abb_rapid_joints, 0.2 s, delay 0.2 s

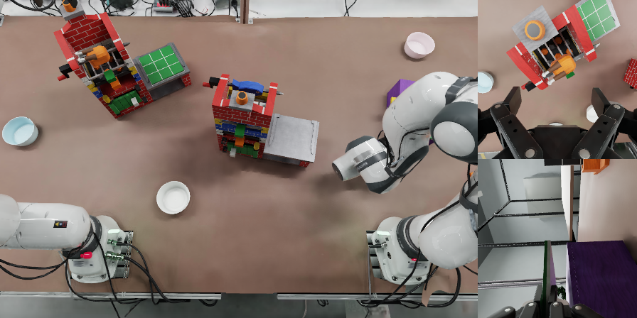R joints 28 25 4 -155 -83 89 -90, 359 -615 136, 43 -90 -1, -1 1 -100, 9. L joints -1 -1 -2 -90 -2 89 0, 546 501 492, 0 -4 -100, -5 -100 4, 88. Camera -68 31 1063, 32 0 -95, 1 -100 0
T_ROB_R: MoveAbsJ [28.4,25.1,4.5,-155.4,-82.9,89.1,-90.0], vmax, fine, tool0;
T_ROB_R: g_MoveTo 8.8;
T_ROB_L: MoveAbsJ [-1.3,-1.4,-1.5,-89.6,-2.0,88.6,0.3], vmax, fine, tool0;
T_ROB_L: g_MoveTo 87.5;

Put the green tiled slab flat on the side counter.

T_ROB_R: MoveAbsJ [34.0,18.4,12.1,-158.8,-75.2,87.3,-97.7], vmax, fine, tool0;
T_ROB_R: g_MoveTo 0.0;
T_ROB_L: g_MoveTo 87.6;
